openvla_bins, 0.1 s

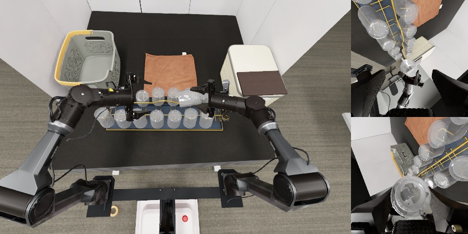R 79 -83 641, -84 -23 50, 16 77 62, 65. L -106 -73 585, 71 -9 70, 7 -98 -20, 97. Camera 850, 4 -40 -92

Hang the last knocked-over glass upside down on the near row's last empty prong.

134 130 129 137 135 118 139 127 131 120 141 125 134 249
